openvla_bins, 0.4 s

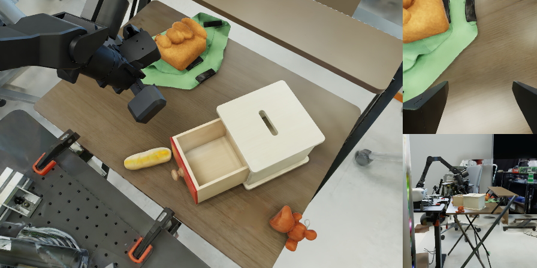R -108 -96 632, 40 13 91, 55 76 -35, 66. Camera 610, 0 -45 -90

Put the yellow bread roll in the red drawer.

106 202 101 123 148 168 177
